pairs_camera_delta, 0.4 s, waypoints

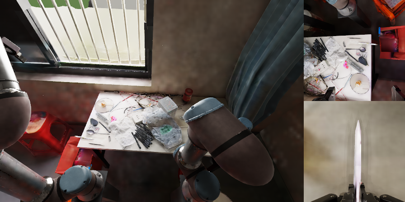R 473 315 927, -3 64 77, 100 6 -1, 11. L -601 -166 598, 31 58 75, -95 16 27, 88. Camera 938, 3 -64 -77

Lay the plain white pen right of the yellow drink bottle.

R: position x=-4 y=+9 z=+3 rotation rx=+0.1 ry=+0.1 rz=+0.0 grip=-10 | L: position x=+1 y=+0 z=+0 rotation rx=-0.1 ry=+0.2 rz=+0.1
